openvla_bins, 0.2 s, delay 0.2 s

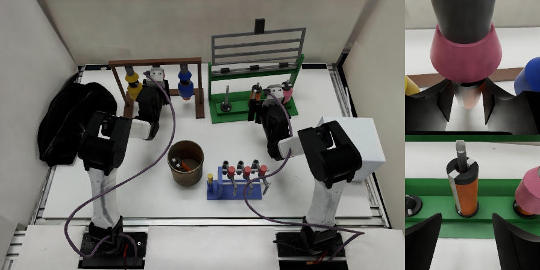R 214 -113 1074, -12 -75 65, 99 -11 6, 68. L -160 -185 1107, 7 -79 61, 100 5 -5, 38. Camera 954, -2 -52 -85

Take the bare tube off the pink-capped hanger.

128 128 128 128 128 128 206 127 124 122 127 128 128 0
